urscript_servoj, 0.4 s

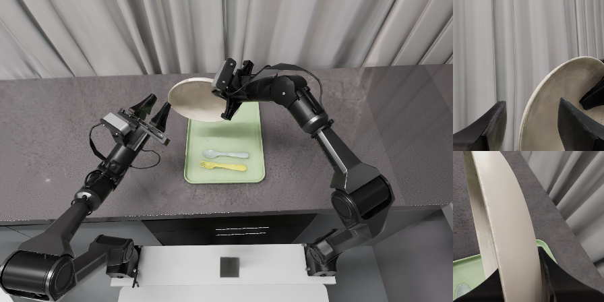R joints 31 88 -96 29 47 -57, 351 1 277, 51 70 -50, 86 -37 36, 14. L joints -7 60 -29 33 -55 -29, 300 150 278, 76 -55 34, -58 -82 -4, 44. Camera -176 -26 798, 54 1 -84, 0 -100 -1
servoj([0.5398, 1.5279, -1.6745, 0.5048, 0.8285, -0.9937]) # right
rq_move(218) # right
servoj([-0.1194, 1.0476, -0.5147, 0.5698, -0.9521, -0.5125]) # left
rq_move(143) # left

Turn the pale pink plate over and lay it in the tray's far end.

servoj([0.5512, 1.5459, -1.5949, 0.4112, 0.5943, -1.1164]) # right
rq_move(255) # right
servoj([0.2675, 0.9597, -0.3480, 0.9000, -1.1255, -0.7208]) # left
rq_move(140) # left
